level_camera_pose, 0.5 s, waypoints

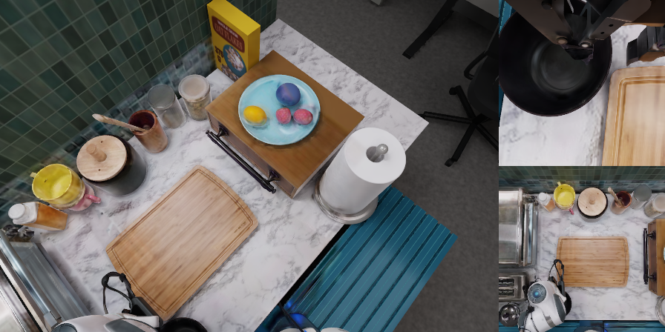R -243 885 -144, 13 99 -10, -78 17 61, 47. Camera 943, 0 93 35, 100 0 0
R439721214513599490422517561047

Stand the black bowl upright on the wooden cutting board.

R438723214513599490422517561000
